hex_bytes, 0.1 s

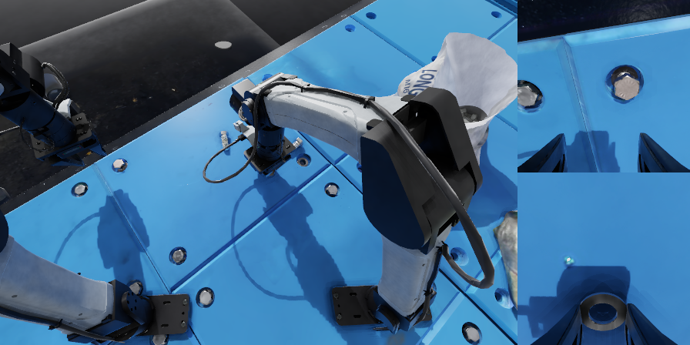R 36 545 246, 5 100 -8, 80 1 60, 29. L -374 478 246, 0 100 -1, 86 0 51, 47. Camera 566, 2 92 40, 100 -2 0

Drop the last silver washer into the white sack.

7908B27407FC83E85BC37800800800800800800823
